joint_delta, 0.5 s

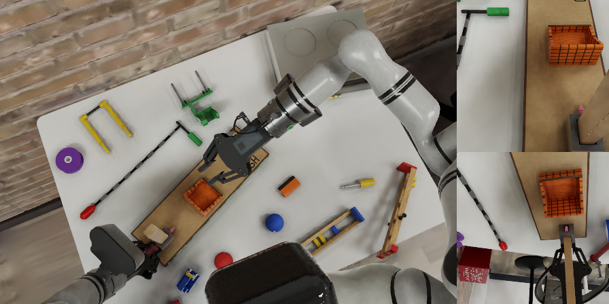R joints 36 95 -96 -75 -76 -87 277, 292 -12 226, -16 84 -51, -97 -23 -8, 23. L joints 11 -108 99 113 130 81 -124, 228 157 39, 21 -46 -86, -91 -42 0, 17. Camera 116 27 990, 25 -11 -96, -39 -92 0

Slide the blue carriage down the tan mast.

R498504494485493505509522 L501509491511483508496508
